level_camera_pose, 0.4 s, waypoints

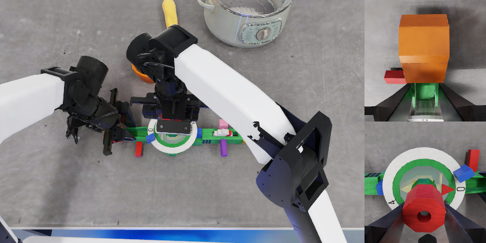R -13 604 322, 1 100 2, -100 1 7, 40. L -109 669 318, 52 85 -1, 0 1 100, 27. Camera 706, 1 89 46, 100 -2 0
R497651330501600502400501507040 L473667330552585499500501600027

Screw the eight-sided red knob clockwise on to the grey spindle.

R496651330500600500444500583000 L473667329552585499501500600000
